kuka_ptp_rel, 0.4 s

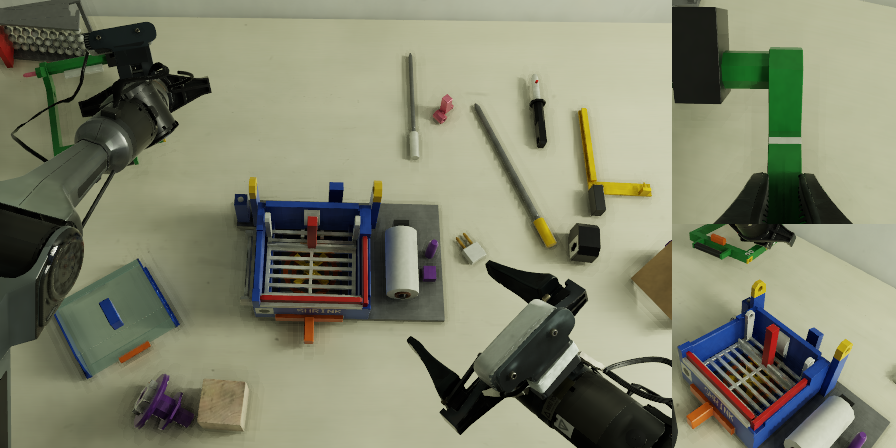R joints 45 40 -24 -12 14 2, 197 -134 240, 70 58 -42, 69 -71 15, 99. L joints -16 132 -92 51 24 -71, 566 232 55, 67 19 -72, 27 -96 0, 15. Camera 3 2 849, 42 -3 -91, 0 -100 4

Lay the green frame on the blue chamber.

R: GRIP(99.4)
L: PTP_REL {A1 0.16, A2 -0.12, A3 0.20, A4 0.07, A5 -0.16, A6 0.05}
L: GRIP(0.0)
